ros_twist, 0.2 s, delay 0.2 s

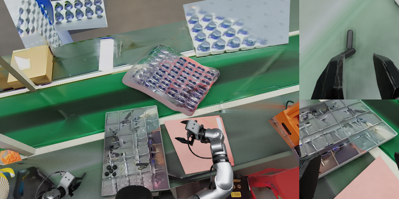R 346 -196 212, 37 78 -50, 90 -44 -1, 80. L 169 334 49, 47 -40 -79, -60 -80 5, 30. Camera 63 -43 1138, 45 -2 -90, -7 -100 -1

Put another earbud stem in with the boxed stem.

right_twist: {linear: {x: 0.000, y: 0.000, z: 0.000}, angular: {x: 0.00, y: 0.00, z: 0.00}}
right_gripper: {position: 0.080}
left_twist: {linear: {x: -0.011, y: 0.022, z: 0.001}, angular: {x: 0.00, y: 0.00, z: 0.07}}
left_gripper: {position: 0.029}
